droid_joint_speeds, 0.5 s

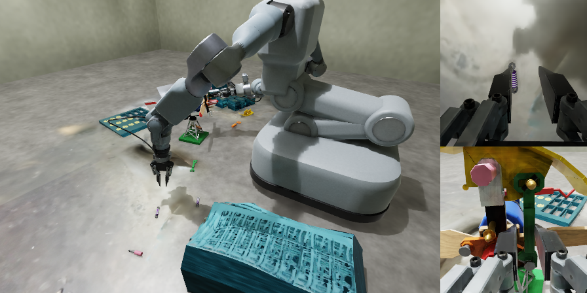R joints -80 55 -6 110 19 4 16, 425 -58 288, 89 41 -22, 42 -91 0, 17. L joints 53 -14 21 -83 -7 27 41, 291 552 104, 2 11 -99, -89 -45 -7, 25. Camera -277 1069 770, 41 -73 -54, -87 -49 1

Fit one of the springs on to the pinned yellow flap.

[0.00, 0.00, 0.00, 0.00, 0.00, 0.00, 0.00, 0.83, -0.14, -0.24, 0.00, 0.33, 0.31, 0.11, 0.27, 0.74]
